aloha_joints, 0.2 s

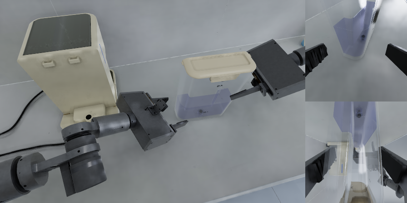R joints 154 -75 -22 -29 -9 111 61, 627 -300 136, -14 85 -50, -99 -16 0, 67. L joints 44 95 -26 -51 -20 29 -19, 572 -127 80, 45 -74 -50, -85 -53 1, 95. Camera 298 -60 545, 56 0 -83, 0 -100 0
[0.775, 1.663, -0.451, -0.893, -0.346, 0.515, -0.329, 0.99, 2.680, -1.301, -0.377, -0.512, -0.160, 1.944, 1.065, 0.69]

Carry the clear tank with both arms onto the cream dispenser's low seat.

[0.775, 1.663, -0.451, -0.893, -0.346, 0.515, -0.329, 1.00, 2.681, -1.299, -0.378, -0.510, -0.160, 1.945, 1.065, 1.00]
